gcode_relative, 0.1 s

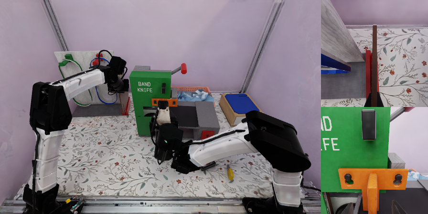R 285 -4 234, 100 -2 6, -2 -100 4, 46. L 549 225 171, 66 0 -75, 0 -100 -1, 5. Camera -174 6 647, 77 1 -64, 0 -100 -1

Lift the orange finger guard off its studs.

T1 G91 G1 X0.0 Y0.0 Z0.0 A0.0 B0.0 C0.0 S46.7
T2 G91 G1 X0.1 Y0.2 Z-0.7 A0.0 B0.0 C0.0 S0.0
